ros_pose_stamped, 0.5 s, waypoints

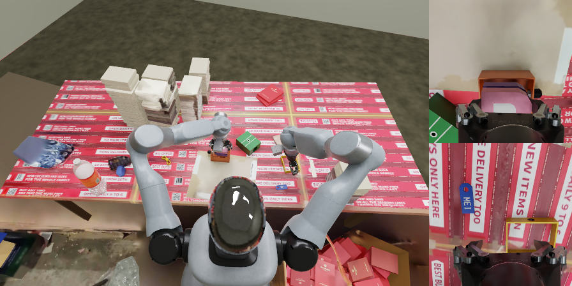R 465 -340 60, 4 -25 -97, 99 14 0, 91. L 554 41 88, 21 -2 -98, 9 100 0, 78. Camera -154 36 1192, 56 3 -83, 3 -100 -2
right_pose: {position: {x: 0.4652, y: -0.3404, z: 0.0597}, orientation: {x: 0.651, y: 0.748, z: -0.083, w: 0.096}}
right_gripper: {position: 0.0911}
left_pose: {position: {x: 0.5542, y: 0.0406, z: 0.0880}, orientation: {x: 0.043, y: 0.993, z: -0.004, w: 0.108}}
left_gripper: {position: 0.0778}

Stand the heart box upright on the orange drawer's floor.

right_pose: {position: {x: 0.4651, y: -0.3401, z: 0.0596}, orientation: {x: 0.651, y: 0.748, z: -0.082, w: 0.096}}
right_gripper: {position: 0.0916}
left_pose: {position: {x: 0.5564, y: 0.0394, z: 0.0839}, orientation: {x: 0.044, y: 0.992, z: -0.003, w: 0.114}}
left_gripper: {position: 0.0366}
